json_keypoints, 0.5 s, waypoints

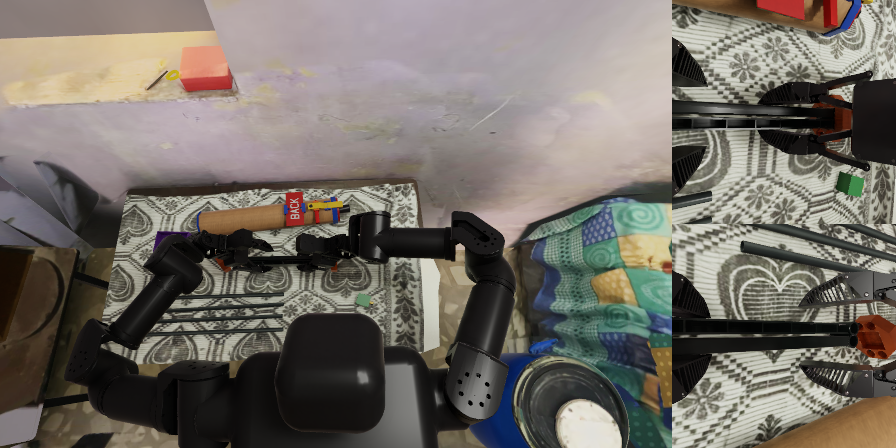R 369 90 41, 2 63 -77, 100 -3 0, 30. L 372 188 74, -1 -65 -76, -100 1 0, 50. Camera 72 -13 1153, 35 -1 -94, -4 -100 -1
{"right": {"points": [367.2, 13.7, 134.0, 344.7, 90.4, 41.1, 394.3, 88.9, 41.1]}, "left": {"points": [373.5, 266.1, 165.0, 337.0, 188.5, 74.1, 407.1, 187.6, 73.8]}}

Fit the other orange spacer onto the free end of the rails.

{"right": {"points": [367.5, 13.9, 134.9, 354.9, 91.5, 43.0, 384.9, 90.6, 43.0]}, "left": {"points": [350.3, 353.3, 203.5, 318.0, 268.1, 108.6, 421.6, 297.8, 107.8]}}
